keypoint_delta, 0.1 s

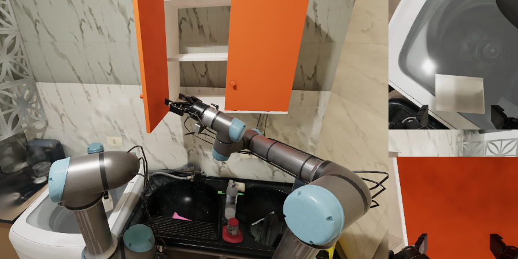R -91 232 831, -81 -25 53, -55 0 -83, 88. L -506 811 922, -4 100 8, -45 -9 89, 88. Camera 996, 0 41 91, 100 0 0

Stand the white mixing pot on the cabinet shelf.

R500500500 L496503501503501500505499501
